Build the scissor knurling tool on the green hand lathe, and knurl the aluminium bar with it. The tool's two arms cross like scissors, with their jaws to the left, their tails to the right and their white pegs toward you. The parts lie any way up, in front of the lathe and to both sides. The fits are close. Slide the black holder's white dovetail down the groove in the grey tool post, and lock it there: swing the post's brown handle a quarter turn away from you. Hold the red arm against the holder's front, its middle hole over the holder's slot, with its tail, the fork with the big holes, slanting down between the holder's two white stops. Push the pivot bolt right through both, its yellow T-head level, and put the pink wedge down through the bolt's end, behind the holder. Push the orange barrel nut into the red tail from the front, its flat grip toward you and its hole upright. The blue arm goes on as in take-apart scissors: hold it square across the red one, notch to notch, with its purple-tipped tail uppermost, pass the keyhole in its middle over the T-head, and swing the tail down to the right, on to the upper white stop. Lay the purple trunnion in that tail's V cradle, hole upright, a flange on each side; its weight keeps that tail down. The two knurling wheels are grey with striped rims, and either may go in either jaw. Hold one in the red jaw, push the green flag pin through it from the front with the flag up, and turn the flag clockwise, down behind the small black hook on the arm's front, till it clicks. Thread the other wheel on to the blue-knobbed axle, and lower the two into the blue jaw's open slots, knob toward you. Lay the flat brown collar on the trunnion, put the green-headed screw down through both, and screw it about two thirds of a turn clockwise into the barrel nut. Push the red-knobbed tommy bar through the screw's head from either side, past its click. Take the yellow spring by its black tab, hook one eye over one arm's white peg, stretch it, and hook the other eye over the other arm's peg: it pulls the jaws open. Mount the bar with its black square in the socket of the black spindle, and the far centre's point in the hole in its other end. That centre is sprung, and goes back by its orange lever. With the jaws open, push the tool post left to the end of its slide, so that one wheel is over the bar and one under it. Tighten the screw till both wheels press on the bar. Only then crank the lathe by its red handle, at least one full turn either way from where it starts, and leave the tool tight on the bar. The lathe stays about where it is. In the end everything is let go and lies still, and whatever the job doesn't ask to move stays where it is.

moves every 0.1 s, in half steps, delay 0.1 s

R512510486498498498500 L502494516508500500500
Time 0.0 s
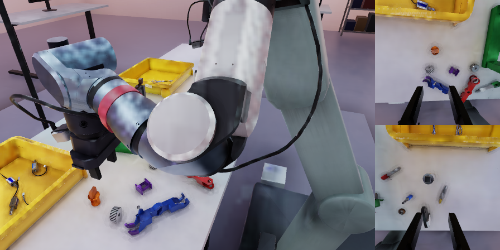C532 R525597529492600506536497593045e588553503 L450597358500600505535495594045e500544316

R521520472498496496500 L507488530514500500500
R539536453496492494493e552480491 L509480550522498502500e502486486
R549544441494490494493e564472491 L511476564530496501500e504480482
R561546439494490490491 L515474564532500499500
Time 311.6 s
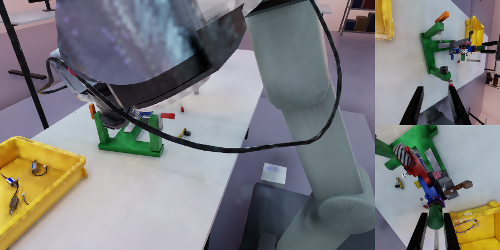C532 R461586476496600497431500572026e515504514 L457581395499579562531442575043e488506304

R500504498496594498490
R500504498496594498490e496488498
R500504500496596496490e496486496
R500502500496594496490
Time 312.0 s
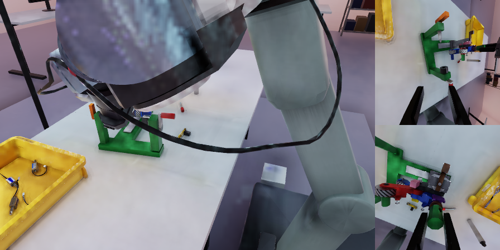C532 R461587476496600497499503600026e515503514 L457581395499579562531442575043e488506304

R502500500498550498490
R502500500500508500490
R500502500
R500504500
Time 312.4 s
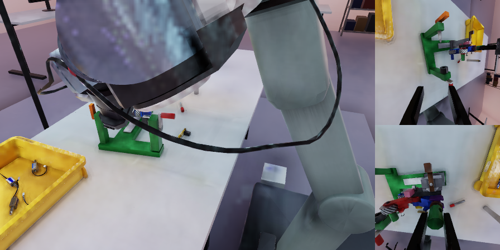C532 R462587476496600497530504595026e514503513 L457581395499579562531442575043e488506304

R500500500
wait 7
R500500500500500500514
R500500500500500500508
R500500500500500500506
hold
hold
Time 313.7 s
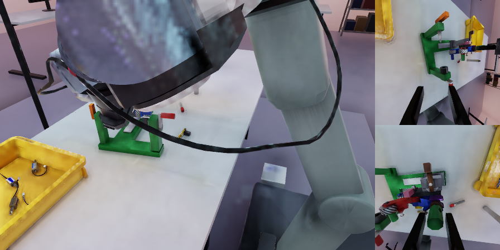C532 R462587476496600497530504595034e515502514 L457581395499579562531442575043e488506304

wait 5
R500476500
R502454502
R512454508502486500500
R524466514504474498500
R532476515504468496500
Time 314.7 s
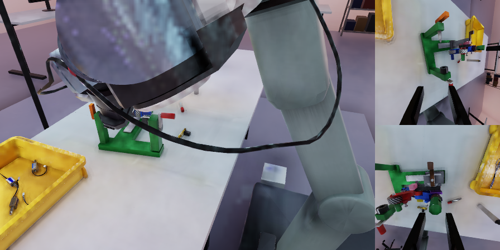C532 R464580477497600497523503597034e516498515 L457581395499579562531442575043e488506304

R534480515504464496500e514464512
R536488515506464496500e512464510
R534490519506464496500
R536500515506464496500
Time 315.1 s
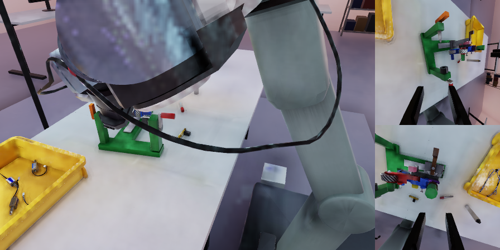C532 R471576480501600500496500600034e519493518 L457581395499579562531442575043e488506304

R536508513506466496500
R538516511506464494500
R538522511506464494500e506488504
R540526511506464494500e506488502
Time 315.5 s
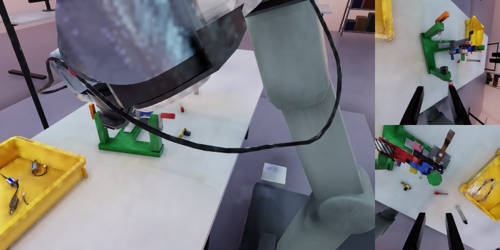C532 R478578482503600505468497595034e521492520 L457581395499579562531442575043e488506304

R534522511506464496500
R530526507504464496500
R528532505504464494500
R524536506506464494500
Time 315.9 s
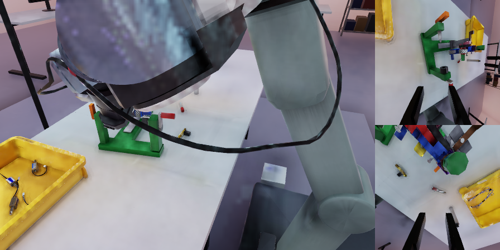C532 R485583484504599510443494582034e522492520 L457581395499579562531442575043e488506304

R520540504506462494500
R516542502504462494500
R514544500504464494500
R512546500506464494500
